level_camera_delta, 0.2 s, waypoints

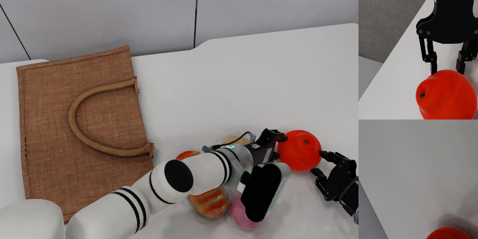R 282 735 271, -28 56 78, -25 74 -63, 34. L 196 725 304, 66 61 44, -25 73 -63, 35. Camera 782, 0 89 45, 100 0 0

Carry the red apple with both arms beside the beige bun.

R506490490500500500499 L488490495500499500499
